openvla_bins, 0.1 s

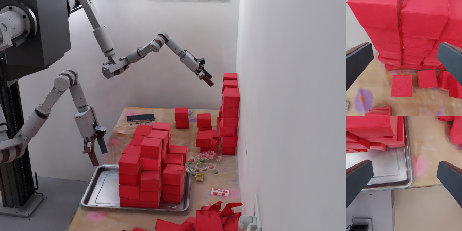R -254 154 1562, 25 90 36, -21 42 -89, 78. L 182 -158 2086, 72 63 30, -1 43 -90, 78. Camera 990, 0 -91 -41

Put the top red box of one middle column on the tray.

128 128 128 128 128 128 255 134 125 106 125 140 116 255
